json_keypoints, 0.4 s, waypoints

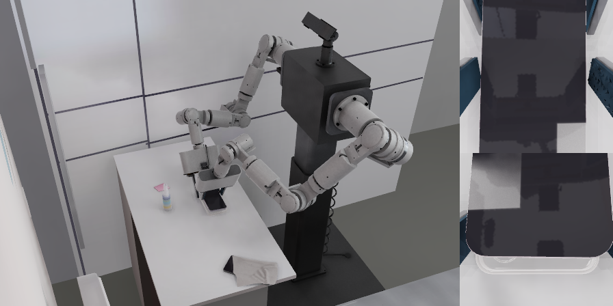R 419 -88 15, -1 54 -84, 100 1 0, 78. L 418 -35 45, 4 -45 -89, -100 -2 -3, 72. Camera 872 1410 1275, -28 -78 -56, -94 34 0
{"right": {"points": [420.0, -152.9, 115.9, 370.3, -88.1, 15.2, 468.4, -87.0, 15.3]}, "left": {"points": [413.7, 19.0, 151.4, 372.6, -36.3, 43.0, 464.2, -34.4, 46.1]}}

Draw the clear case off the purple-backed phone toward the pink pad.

{"right": {"points": [419.3, -162.5, 124.2, 389.9, -97.5, 23.5, 447.5, -96.9, 23.5]}, "left": {"points": [413.9, 30.6, 169.2, 376.5, -25.8, 61.5, 460.5, -23.4, 63.9]}}
